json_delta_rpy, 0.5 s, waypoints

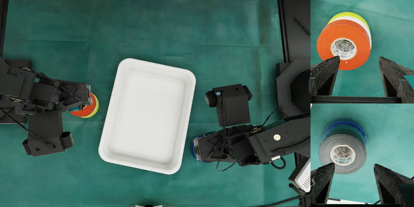R -144 -175 106, 0 2 -100, 17 -98 -2, 45. L -48 206 99, 0 -1 -100, -18 98 -1, 45. Camera -137 3 676, 16 -3 -99, 1 -100 3

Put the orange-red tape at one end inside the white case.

{"right": {"position": {"x": -6.0, "y": -6.0, "z": -22.0}, "rotation": {"roll": -1.1, "pitch": -0.8, "yaw": -1.4}, "grip": 0.69}, "left": {"position": {"x": 6.0, "y": 4.0, "z": -16.0}, "rotation": {"roll": 0.5, "pitch": 0.0, "yaw": -0.6}}}
